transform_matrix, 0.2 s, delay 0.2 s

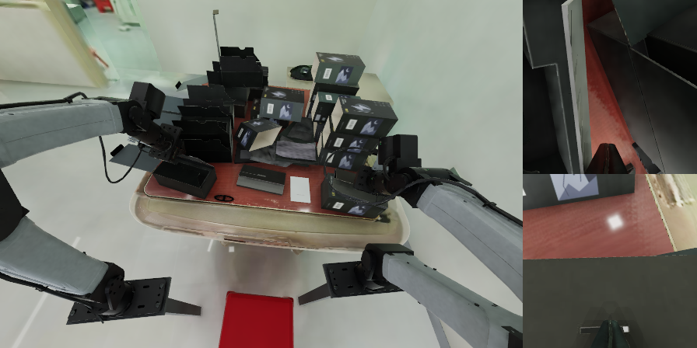R 240 -367 110, 56 -27 -78, -43 -90 0, 0. L 385 203 121, 42 -21 -88, 81 -34 47, 0. Camera -68 0 567, 61 -8 -79, -8 -100 4
right matrix: 0.706 -0.433 0.561 0.240 -0.339 -0.902 -0.268 -0.367 0.622 -0.001 -0.783 0.110; gripper: 0.000
left matrix: 0.401 0.814 0.421 0.385 0.916 -0.343 -0.208 0.203 -0.025 0.469 -0.883 0.121; gripper: 0.000

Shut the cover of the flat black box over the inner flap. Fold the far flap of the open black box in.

right matrix: 0.720 -0.417 0.555 0.237 -0.333 -0.909 -0.251 -0.363 0.609 -0.004 -0.793 0.082
left matrix: 0.384 0.811 0.441 0.353 0.923 -0.334 -0.190 0.223 -0.007 0.480 -0.877 0.078
